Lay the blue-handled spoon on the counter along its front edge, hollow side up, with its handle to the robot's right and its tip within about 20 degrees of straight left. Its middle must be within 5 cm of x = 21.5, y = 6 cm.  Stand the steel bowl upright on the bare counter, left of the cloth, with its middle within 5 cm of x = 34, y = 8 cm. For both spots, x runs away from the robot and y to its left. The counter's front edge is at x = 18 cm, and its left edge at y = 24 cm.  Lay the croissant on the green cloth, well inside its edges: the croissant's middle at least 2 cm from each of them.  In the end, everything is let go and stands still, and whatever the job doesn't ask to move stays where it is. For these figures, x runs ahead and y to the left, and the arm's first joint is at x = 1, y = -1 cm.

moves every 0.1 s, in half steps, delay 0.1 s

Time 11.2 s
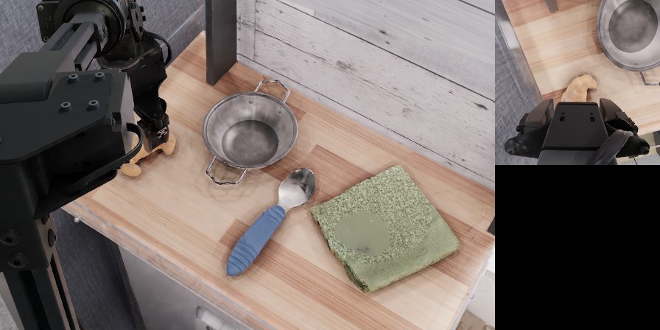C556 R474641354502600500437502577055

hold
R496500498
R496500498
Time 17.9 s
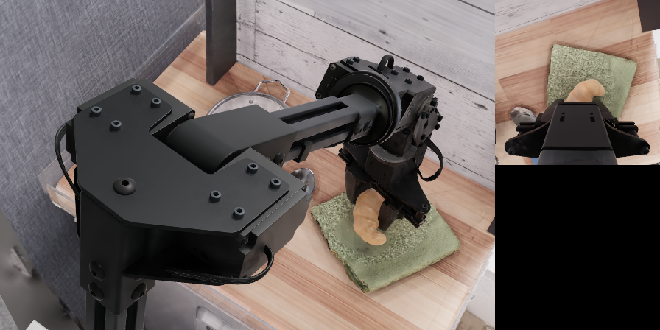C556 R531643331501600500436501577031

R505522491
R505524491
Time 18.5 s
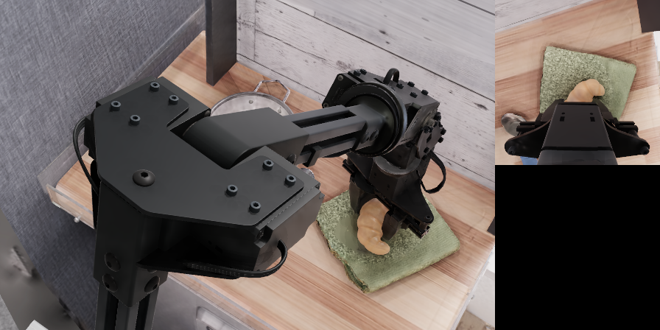C556 R532646331501600500436501577031

R500508496
R500506498
R500506498
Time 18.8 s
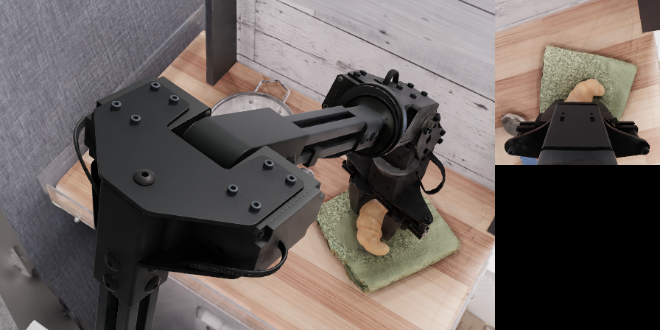C556 R532646330501600500436501577031

hold
hold
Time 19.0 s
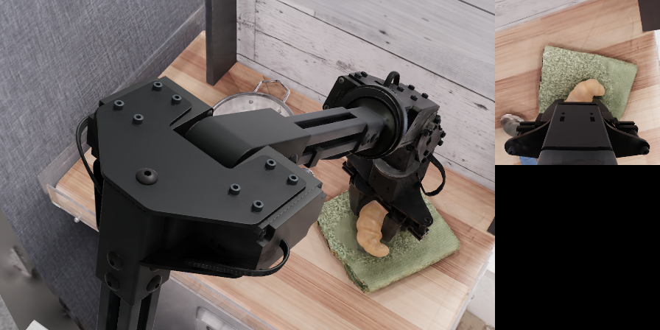C556 R532647330501600500436500577031

hold
hold
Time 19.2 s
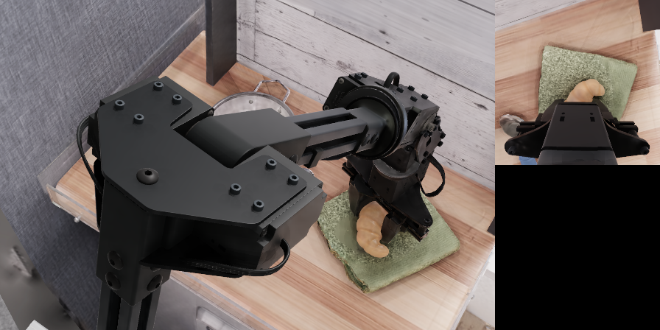C556 R532647330501600500436500577031

R500500500500500500516
R500500500500500500516
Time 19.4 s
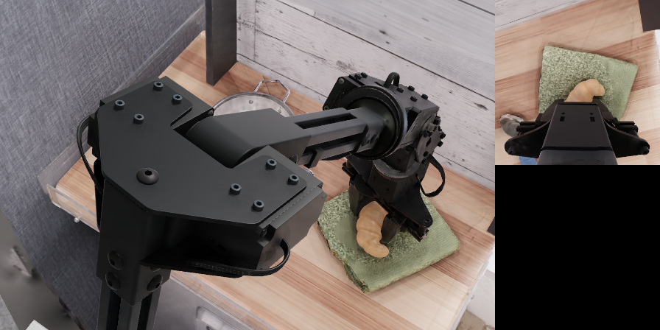C556 R532647330501600500436500577033

R500500500500500500511
hold
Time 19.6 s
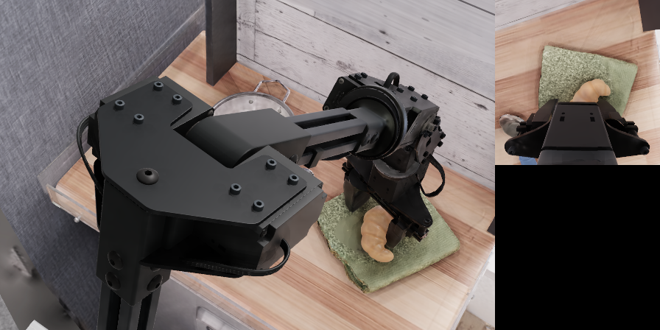C556 R532647330501600500436500577045

hold
hold
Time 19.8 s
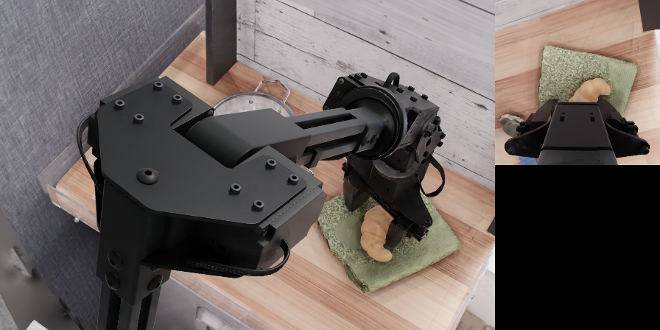C556 R532647330501600500436500577045

hold
hold
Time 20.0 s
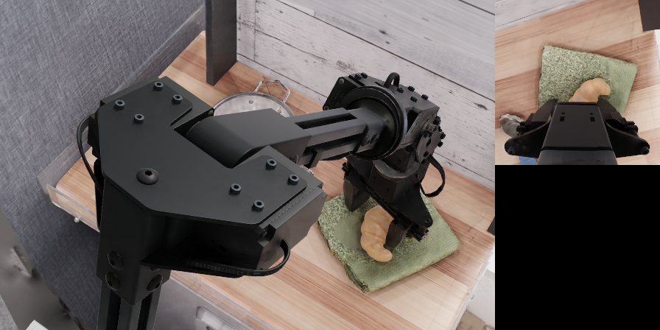C556 R532647330501600500436500577045

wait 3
R500468502500496500500
R500438504500494500500
R474442501500490498500
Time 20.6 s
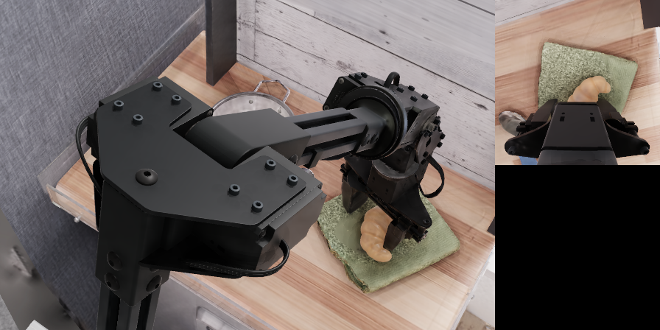C556 R531645330499600498435501576045

R448456499504486496500
R437472495500484498500
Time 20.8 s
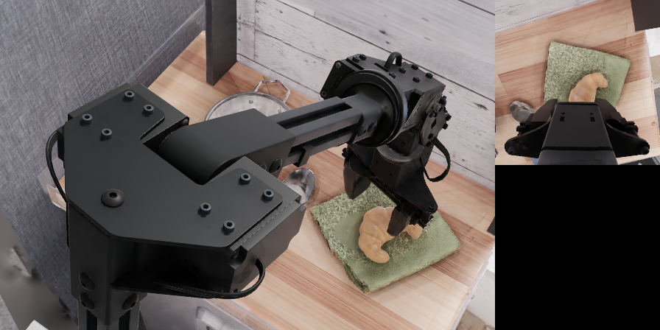C556 R530639329501600500434500575045

R428484500500482500500
R425492498500484500500
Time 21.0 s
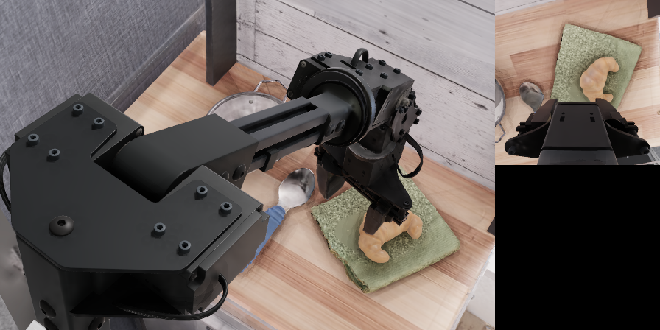C556 R524638329500600500430500572045

R431496497500484498500
R448494501502486498500
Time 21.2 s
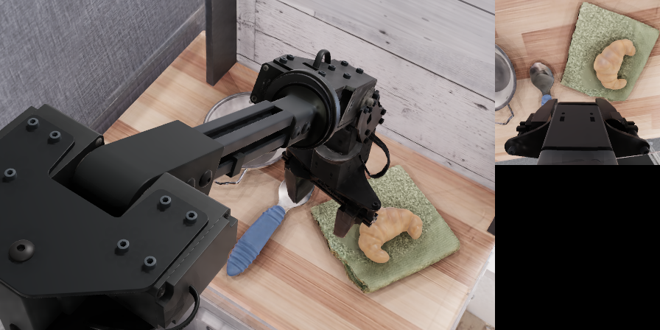C556 R517638328499600499427500568045

R460500502502490498500
R468506501502490500500
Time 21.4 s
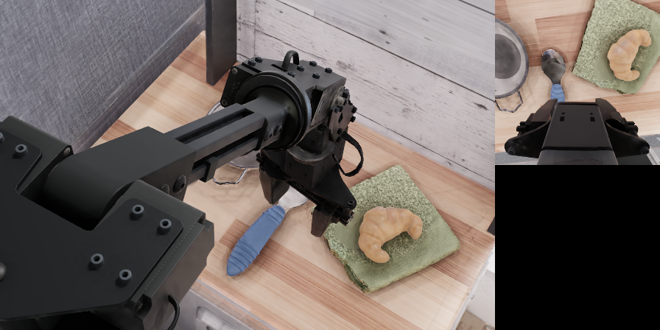C556 R512637328500600499425500566045

R470510501500490500500
R476508501500492498500
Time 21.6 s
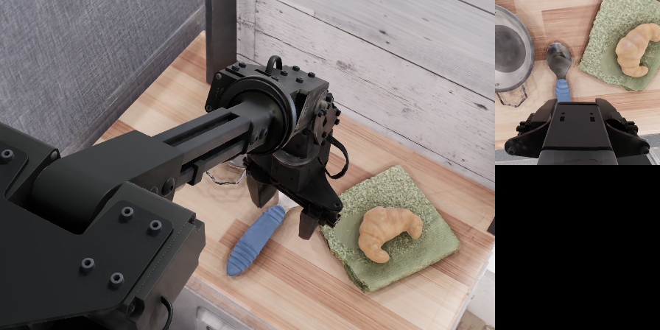C556 R510639327500600499423500564045

R478504500500494498500
R482502502502494498500
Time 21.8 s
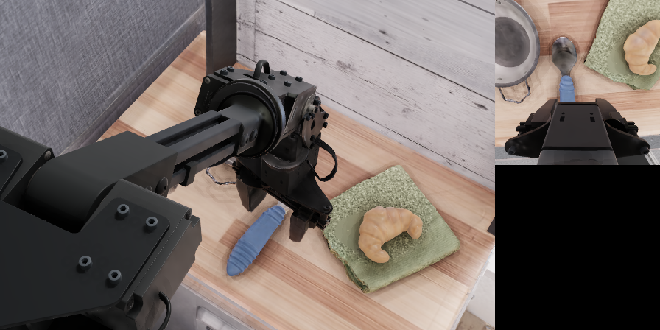C556 R508640327500600499422501562045

R484502502502494498500
R482504500
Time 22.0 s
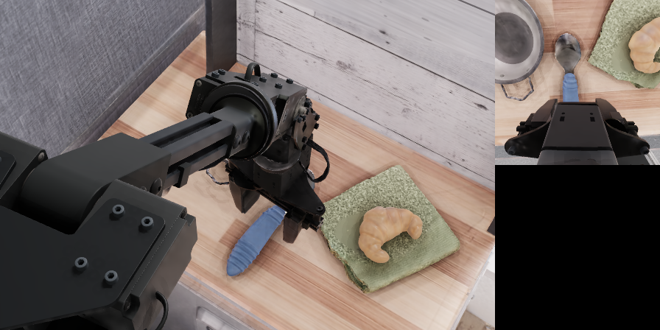C556 R506640327500600499421501561045

R482502502502494500500
R488500503
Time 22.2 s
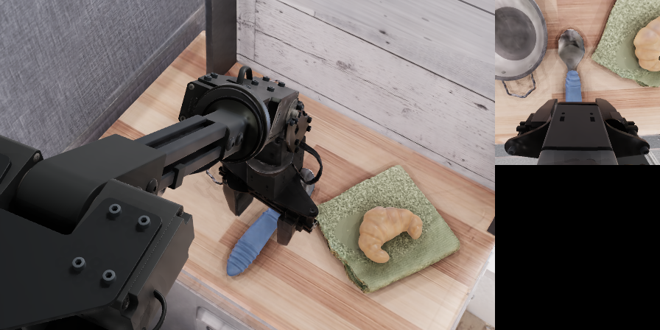C556 R505641327500600499420501560045

R494498505
R496496502
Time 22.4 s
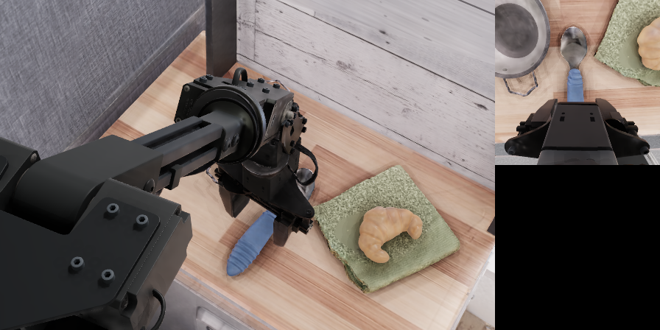C556 R504641327500600499420501560045

R498496502
R496496502
R496496502
hold
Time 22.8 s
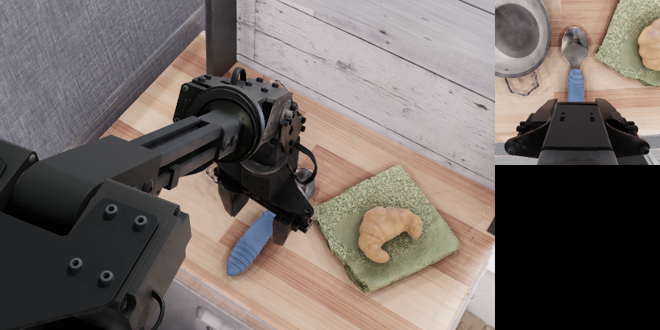C556 R504641327500600499420501559045

hold
hold
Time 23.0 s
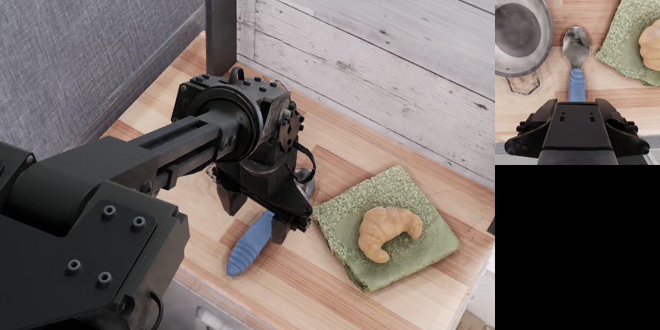C556 R504641327500600500419500559045

R500516502
R502532504
R500536500
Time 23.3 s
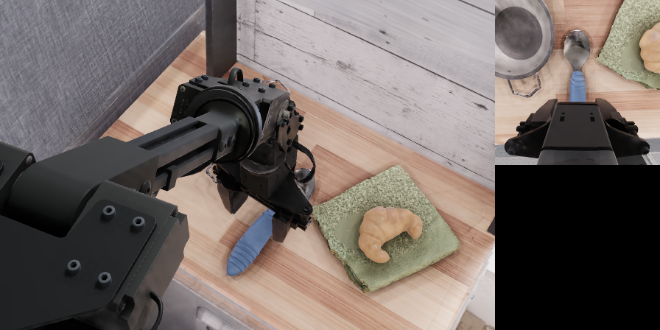C556 R504642328501600502419500559045

R498536496
R498528498
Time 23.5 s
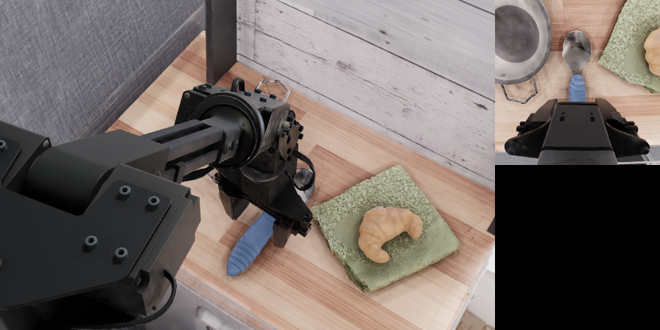C556 R504645328502600502419500559045

R498524498
R498514498498500502494
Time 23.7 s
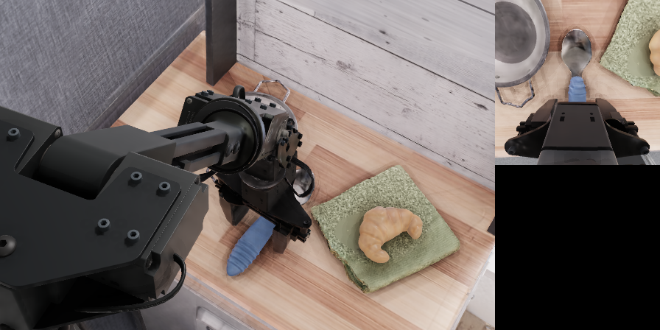C556 R504647328502600501419501559045

R498508498498502502494
R498504498498502500487
